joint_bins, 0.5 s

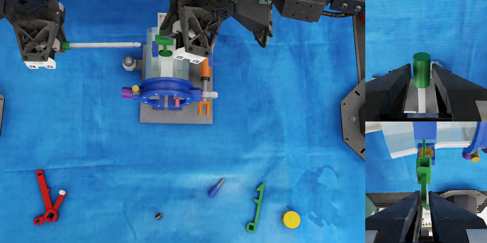R joints -16 8 1 9 52 161, 116 13 230, 2 51 -86, -100 3 0, 4. L joints 27 -14 34 -3 68 -153, 118 221 163, -2 -5 -100, 100 2 -2, 15. Camera -168 -2 809, 21 -2 -98, 1 -100 2

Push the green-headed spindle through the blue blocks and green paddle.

128 128 130 128 126 128 0 128 128 128 128 128 128 0
